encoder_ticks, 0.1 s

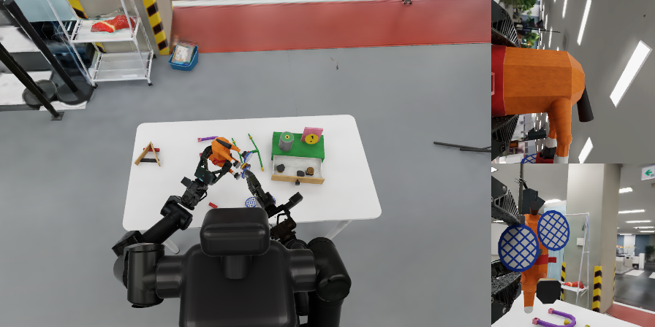R joints 33 -1 7 -137 -87 22 -9, 397 -34 274, 88 48 -1, 2 -6 -100, 62. L joints -21 32 -54 -79 36 -48 -2, 523 49 265, 71 -58 40, -63 -77 0, 72. Camera -96 -15 1280, 47 -2 -88, -3 -100 0
2424,2031,2131,486,1062,2304,1949,62,1807,2416,1429,1153,2453,1502,2026,72

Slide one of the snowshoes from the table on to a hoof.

2439,2046,2180,480,1073,2256,1946,21,1807,2416,1429,1153,2453,1502,2026,31
